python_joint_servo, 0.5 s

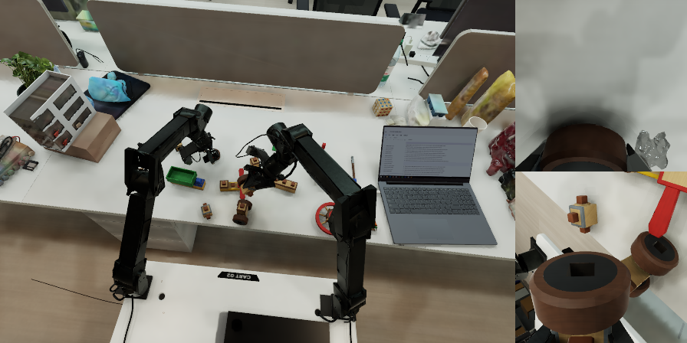R joints 30 117 105 -74 -43 9, 293 1 146, -31 62 -72, 26 -68 -69, 31. L joints -12 138 121 -62 11 -131, 492 165 17, 11 -23 -97, 89 46 -1, 51. Camera -101 -41 888, 52 3 -85, 9 -100 2
right.servo_j([0.527, 2.034, 1.835, -1.283, -0.744, 0.160])
right.gripper.move(0.031)
left.servo_j([-0.217, 2.405, 2.105, -1.084, 0.192, -2.286])
left.gripper.move(0.051)

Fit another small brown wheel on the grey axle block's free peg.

right.gripper.move(0.000)
left.servo_j([-0.269, 2.245, 2.036, -1.159, 0.126, -2.277])
left.gripper.move(0.010)
